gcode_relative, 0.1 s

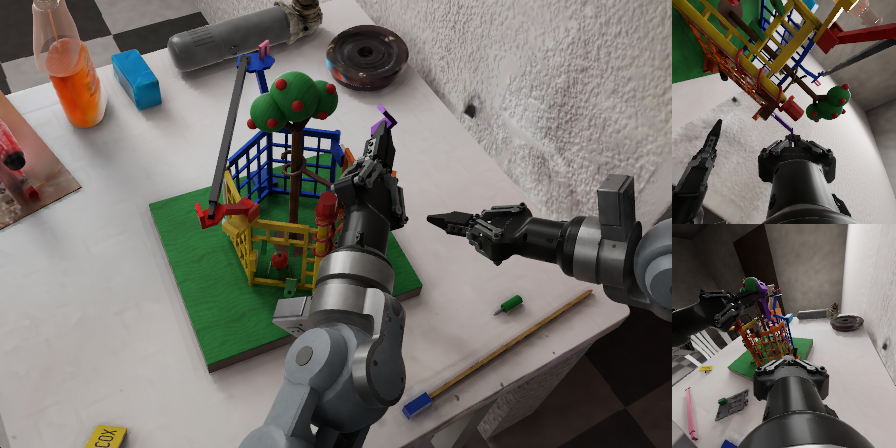R 472 -178 142, 73 54 -42, 49 -84 -23, 0. L 523 -111 279, 84 -53 7, 32 61 72, 5. Camera 66 184 845, 51 -28 -81, -38 -92 8

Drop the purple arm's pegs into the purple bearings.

T2 G91 G1 X-0.1 Y-0.1 Z-1.5 A0.0 B0.0 C0.0 S0.0
